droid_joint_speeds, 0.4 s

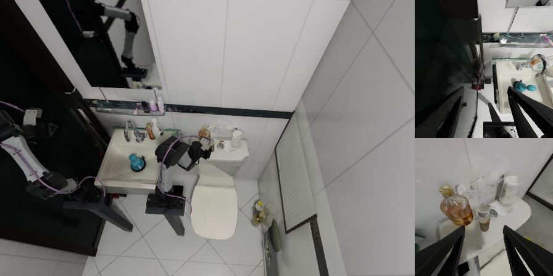R joints -30 109 27 57 -1 0, 359 -436 169, 78 -44 -44, -49 -87 0, 61. L joints 46 63 91 -80 32 34, 217 324 494, 74 0 -67, 0 -100 0, 72. Camera -338 -482 1302, 56 4 -83, 7 -100 0

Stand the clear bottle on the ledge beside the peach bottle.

[0.00, 0.19, 0.22, -0.02, 0.00, 0.00, 0.31, 0.00, 0.00, 0.00, 0.00, 0.00, 0.00, 0.20]
